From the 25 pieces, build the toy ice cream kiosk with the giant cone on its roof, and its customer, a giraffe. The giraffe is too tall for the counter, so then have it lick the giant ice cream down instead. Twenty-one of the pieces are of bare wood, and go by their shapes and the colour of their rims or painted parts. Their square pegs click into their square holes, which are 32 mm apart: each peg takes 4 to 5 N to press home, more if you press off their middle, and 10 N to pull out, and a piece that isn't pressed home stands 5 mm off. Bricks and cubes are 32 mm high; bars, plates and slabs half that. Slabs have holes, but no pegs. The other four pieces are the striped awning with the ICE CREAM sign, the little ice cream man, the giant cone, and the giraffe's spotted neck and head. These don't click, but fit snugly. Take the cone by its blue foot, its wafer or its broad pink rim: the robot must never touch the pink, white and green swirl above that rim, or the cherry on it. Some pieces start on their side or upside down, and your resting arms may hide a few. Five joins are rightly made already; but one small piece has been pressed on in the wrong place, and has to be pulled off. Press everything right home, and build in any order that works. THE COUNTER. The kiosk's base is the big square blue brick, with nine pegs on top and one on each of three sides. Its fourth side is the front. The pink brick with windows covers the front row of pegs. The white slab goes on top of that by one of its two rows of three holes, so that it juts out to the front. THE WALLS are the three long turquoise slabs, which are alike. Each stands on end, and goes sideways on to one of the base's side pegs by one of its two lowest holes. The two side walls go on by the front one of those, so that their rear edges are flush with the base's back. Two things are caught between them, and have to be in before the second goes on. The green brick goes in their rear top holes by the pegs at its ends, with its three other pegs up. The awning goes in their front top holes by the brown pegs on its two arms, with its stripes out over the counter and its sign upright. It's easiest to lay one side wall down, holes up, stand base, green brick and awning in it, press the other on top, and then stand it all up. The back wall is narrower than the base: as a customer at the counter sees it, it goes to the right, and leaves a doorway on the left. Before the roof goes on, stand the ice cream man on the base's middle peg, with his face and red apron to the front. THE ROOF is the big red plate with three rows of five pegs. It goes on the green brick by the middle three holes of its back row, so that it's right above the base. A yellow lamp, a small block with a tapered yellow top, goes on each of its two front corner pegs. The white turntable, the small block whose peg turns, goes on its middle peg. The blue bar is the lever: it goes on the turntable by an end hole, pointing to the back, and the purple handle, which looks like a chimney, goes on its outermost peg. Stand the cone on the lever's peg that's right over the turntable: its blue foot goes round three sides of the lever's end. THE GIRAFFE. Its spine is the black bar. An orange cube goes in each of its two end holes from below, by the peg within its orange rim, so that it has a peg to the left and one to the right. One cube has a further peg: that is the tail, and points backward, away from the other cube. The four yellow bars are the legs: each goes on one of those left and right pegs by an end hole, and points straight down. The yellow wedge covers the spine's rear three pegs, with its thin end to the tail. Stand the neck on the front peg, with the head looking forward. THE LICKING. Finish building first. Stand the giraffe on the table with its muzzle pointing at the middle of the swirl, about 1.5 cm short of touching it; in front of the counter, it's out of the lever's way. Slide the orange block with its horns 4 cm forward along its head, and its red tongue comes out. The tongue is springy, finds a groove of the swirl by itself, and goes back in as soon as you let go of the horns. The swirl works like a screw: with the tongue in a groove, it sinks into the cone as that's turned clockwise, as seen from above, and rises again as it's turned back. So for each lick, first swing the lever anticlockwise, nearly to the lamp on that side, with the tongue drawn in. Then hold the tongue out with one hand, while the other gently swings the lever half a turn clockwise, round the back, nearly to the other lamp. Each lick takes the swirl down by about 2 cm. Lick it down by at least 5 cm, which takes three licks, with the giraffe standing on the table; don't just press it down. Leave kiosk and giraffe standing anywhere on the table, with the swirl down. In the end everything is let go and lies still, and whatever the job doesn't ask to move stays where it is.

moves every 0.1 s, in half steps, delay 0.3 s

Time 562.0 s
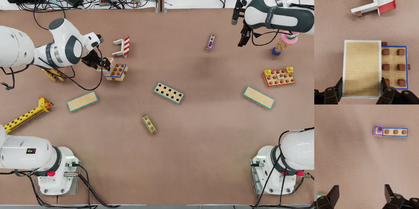C570 R599715418500600500529500596082e629603311 L422740387529596498595471486064e376601302

L568486487476474488490
L574486485474474488490
L582486479468470485490
L570488489474476488490
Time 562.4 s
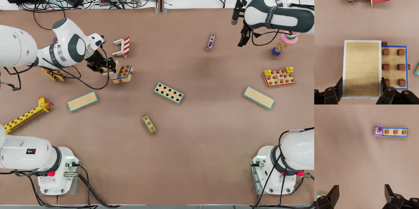C570 R599715418500600500529500596082e629603311 L431738381536593491593464501064e377601301

L576490487472474486490
L584490483468472483490
L572494491474478488490
L580494489470476488490
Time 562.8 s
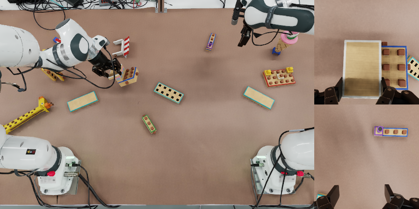C570 R599715418500600500529500596082e629603311 L439736376542589484590460517064e378601301

L590494487464472485490
L578496497470478488490
L584498495468478485490
L594496494464476485490
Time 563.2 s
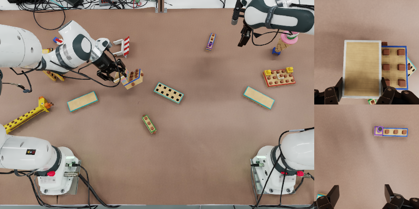C570 R599715418500600500529500596082e629603311 L447735370550584478585458533064e379601302

L580496499470480488490
L586496495466480487490
L594494492462476485490
L580496497468480487490
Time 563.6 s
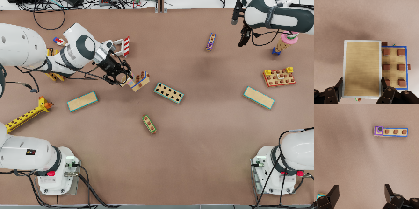C570 R599715418500600500529500596082e629603311 L457734365557577472578459547064e380602304

L588496493464480485490
L596494492460478485490
L582496497466482487490
L588496493464484487490
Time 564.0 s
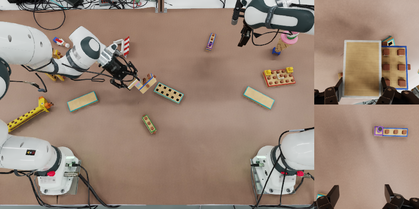C570 R599715418500600500529500596082e629603311 L466732361564570467571463560064e381604308

L596494490458482485490
L582494495464484487490
L588496493462484487490
L594494492458484485490
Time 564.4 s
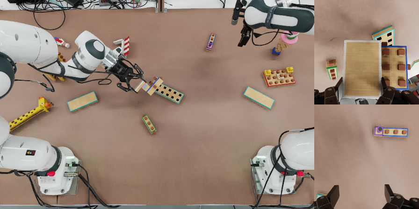C570 R599715418500600500529500596082e629603311 L476731357571560462563470571064e382607311

L582496495464486487490
L590498491460486485490
L594498490458486485490
L582498495462488487490
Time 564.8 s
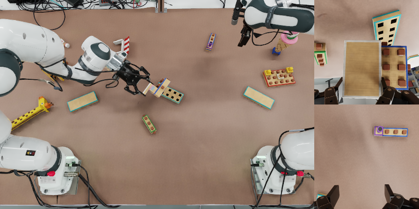C570 R599715418500600500529500596082e629603311 L485729352577549459556479580064e383610316

L578502497462490487490
L572504499462490487490
L558504507470492490490
L554512507476494492490
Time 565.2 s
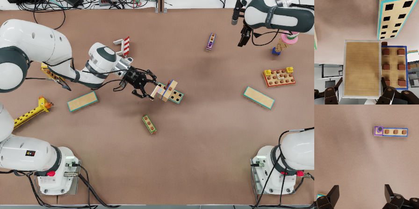C570 R599715418500600500529500596082e629603311 L495728348581538456551489585064e385614321

L552516507480494492490
L548514507482496494490
L542518509486498494490
L536522513488498496490
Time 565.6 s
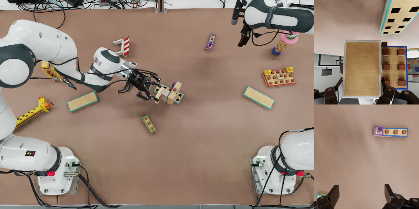C570 R599715418500600500529500596082e629603311 L500729346584531455548496588064e386617325

L532524515490498496490
L530522514490498498490
L528524514492498498490
L526526514494498498490
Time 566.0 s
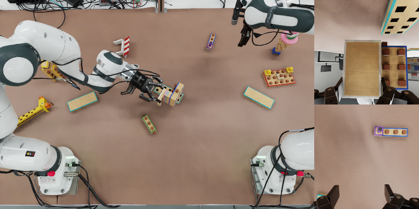C570 R599715418500600500529500596082e629603311 L502731345584528455548498588064e387620327

L524526514494498498490
L522526516494498498490
L522524516
L522522516
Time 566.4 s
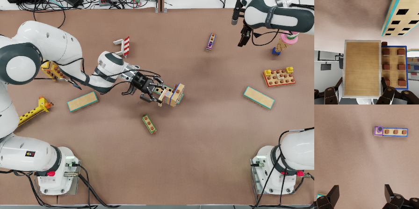C570 R599715418500600500529500596082e629603311 L503732345585527454548499588064e387621328

L520520516
L520518516
L518516516
L514514514
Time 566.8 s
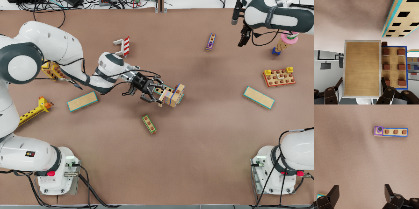C570 R599715418500600500529500596082e629603311 L503733345585527454548500588064e387622329

L512514512
L512512510
L512512510
L512512510
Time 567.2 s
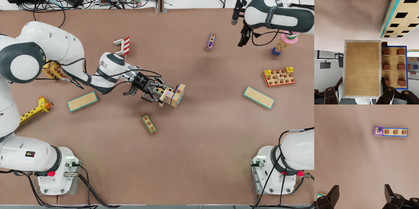C570 R599715418500600500529500596082e629603311 L504733346585526454547500588064e388624330

L510512510
L510512510
L510514510
L510512510
L510512510
L510512510
L510512510
L510512510
L510512508
L508508504
L506504502
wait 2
